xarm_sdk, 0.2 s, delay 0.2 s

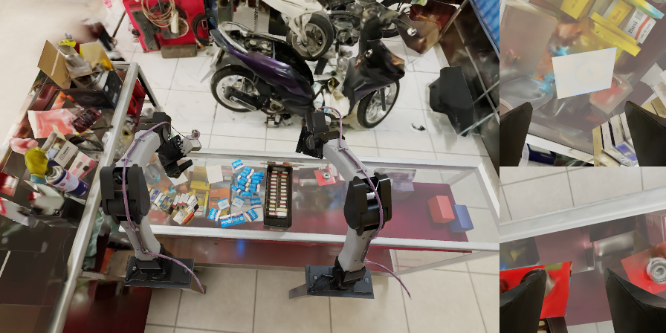R 459 -202 104, 54 -3 -84, -21 -97 -10, 54. L 373 318 83, 13 -22 -97, -87 -49 -1, 87. Camera -104 10 1003, 47 1 -88, 5 -100 1
right.set_servo_cartesian([459.1, -201.9, 103.7, -173.4, -32.0, -15.4])
right.set_gripper_position(532)
left.set_servo_cartesian([373.5, 317.8, 83.0, -179.7, -14.9, -60.5])
left.set_gripper_position(850)

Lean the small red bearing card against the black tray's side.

right.set_servo_cartesian([422.0, -263.8, 95.6, -177.0, -36.8, -26.7])
right.set_gripper_position(497)
left.set_servo_cartesian([373.3, 317.7, 82.9, -179.7, -15.0, -60.5])
